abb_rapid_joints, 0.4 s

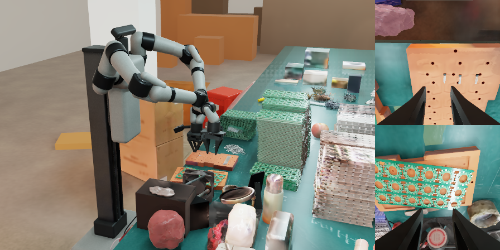R joints -64 31 -75 -95 -19 57 -76, 470 -141 125, 1 -21 -98, 100 -1 1, 34. L joints -74 22 -95 -89 -29 -22 -53, 356 -9 69, -2 -2 -100, 1 100 -2, 28. Camera 879 -1673 828, -30 89 -34, 95 32 0
T_ROB_R: MoveAbsJ [-63.8,30.7,-74.6,-94.5,-19.0,56.9,-76.5], vmax, fine, tool0;
T_ROB_R: g_MoveTo 33.5;
T_ROB_L: MoveAbsJ [-74.3,22.3,-95.4,-89.2,-28.9,-21.6,-53.2], vmax, fine, tool0;
T_ROB_L: g_MoveTo 27.9;

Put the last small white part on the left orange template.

T_ROB_R: g_MoveTo 34.8;
T_ROB_L: MoveAbsJ [-80.9,27.7,-91.4,-95.2,-23.6,-24.4,-57.9], vmax, fine, tool0;
T_ROB_L: g_MoveTo 30.3;
